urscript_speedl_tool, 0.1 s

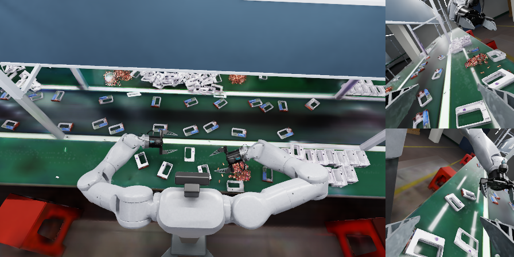R 141 1056 432, -91 40 -12, -31 -46 83, 82. L -71 1075 564, 97 21 11, 2 42 -91, 82. Camera 1258, 2 85 52, 100 -3 0

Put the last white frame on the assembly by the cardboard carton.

speedl(in_tool([0.007, 0.082, -0.056, -0.54, 0.09, 0.15]), a=5) # right
rq_move(0) # right
speedl(in_tool([0.000, 0.000, 0.000, 0.00, 0.00, 0.00]), a=5) # left
rq_move(0) # left
